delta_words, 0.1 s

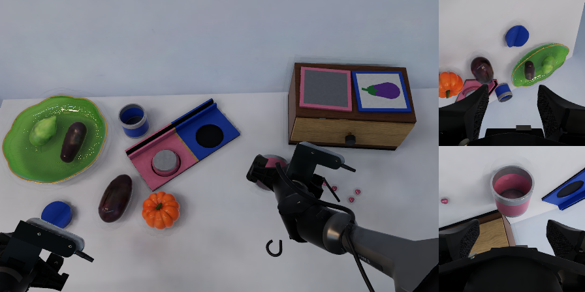R 114 753 372, 0 68 73, -94 -26 24, 95. L -322 660 187, -12 76 64, -86 -40 31, 57. Camera 855, -2 87 49, 100 2 0

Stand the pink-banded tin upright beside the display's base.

R left 2 down 5 away 1 tipaway 0 close 1 L right 0 tipaway 0 open 1
